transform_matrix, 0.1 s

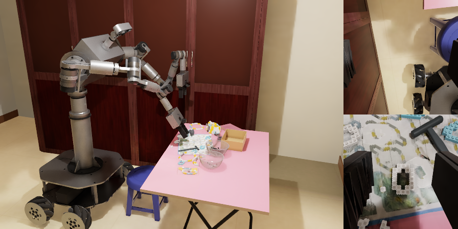R 506 33 78, 54 6 -84, 12 -99 1, 46. L 352 446 199, 1 0 -100, -2 -100 0, 72. Camera 1036 -1677 859, -32 88 -34, 94 34 0
right matrix: 0.830 0.121 0.544 0.506 0.104 -0.993 0.061 0.033 0.547 0.006 -0.837 0.078; gripper: 0.046
left matrix: 1.000 -0.021 0.007 0.352 -0.021 -1.000 0.004 0.446 0.007 -0.004 -1.000 0.199; gripper: 0.072

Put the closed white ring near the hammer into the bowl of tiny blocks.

right matrix: 0.826 0.120 0.551 0.510 0.102 -0.993 0.063 0.033 0.554 0.004 -0.832 0.073; gripper: 0.045
left matrix: 1.000 -0.022 0.007 0.352 -0.022 -1.000 0.004 0.446 0.007 -0.004 -1.000 0.199; gripper: 0.071
